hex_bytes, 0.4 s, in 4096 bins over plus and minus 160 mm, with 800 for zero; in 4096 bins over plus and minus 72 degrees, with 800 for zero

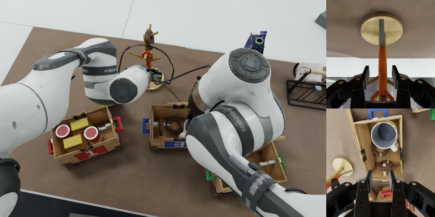R 77 625 303, -17 96 22, -13 20 -97, 34. L -68 740 550, 12 69 71, -99 0 16, 45. Camera 880, -1 89 45, 100 1 0

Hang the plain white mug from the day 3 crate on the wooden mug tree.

8008008008008008009C1867A264A46838DB6107CC
